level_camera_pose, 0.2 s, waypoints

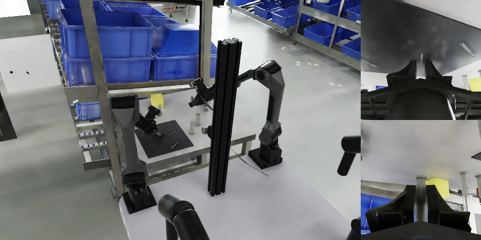R 64 793 1323, -57 65 51, -66 0 -75, 13. L -103 853 1138, 48 76 45, -69 0 73, 15. Camera 870, 0 56 83, 100 0 0
R516698581443565551434500425013 L474713534548576545431500573015

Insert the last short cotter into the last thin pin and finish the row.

R516698581443565550434500425000 L474714534546576545431499572016
